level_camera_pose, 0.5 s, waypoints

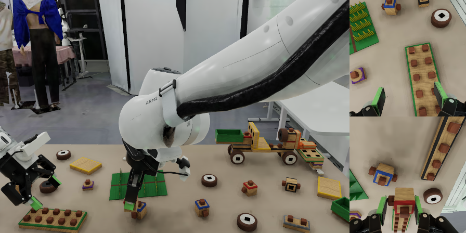R -109 447 566, -25 97 1, -3 0 -100, 43. L -336 473 606, 63 78 -6, -16 5 -99, 81. Camera 528, 0 36 93, 100 0 0
R473612391475597501497500400043 L416618402563578494484505401081

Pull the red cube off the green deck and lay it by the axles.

R499621397475597501501501400003 L394615430529596496460509409055
